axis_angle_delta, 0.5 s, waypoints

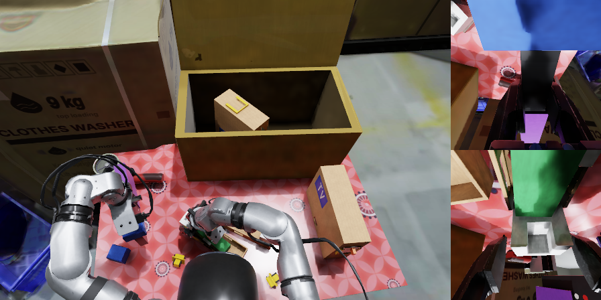R 298 116 62, 29 42 -86, -83 56 0, 72. L 290 267 190, 15 6 -99, -37 93 0, 22. Camera 3 0 899, 55 1 -83, 0 -100 0

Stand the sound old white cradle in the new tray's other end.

right position: 0.1 -0.1 -0.2; rotation: -0.84 0.05 0.54 0.2; gripper: 1.2
left position: 0.0 0.0 0.0; gripper: 0.0
